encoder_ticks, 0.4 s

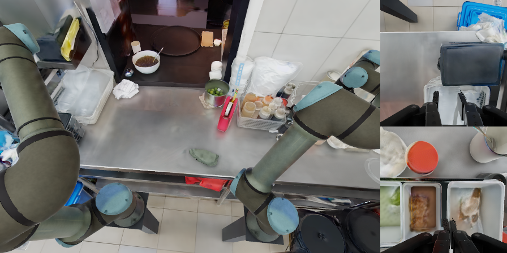R joints 47 -63 77 -101 -86 -41, 587 -637 175, 0 11 -99, 2 99 11, 3. L joints 129 -97 87 -88 -97 39, 300 682 405, 17 0 -99, 0 100 0, 30. Camera -141 31 957, 55 3 -84, 9 -100 2
2587,1332,2926,901,1075,1586,3,3514,945,3038,1049,945,2497,30

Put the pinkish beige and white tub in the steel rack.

2588,1371,3001,787,1075,1587,0,3514,945,3038,1049,945,2497,30
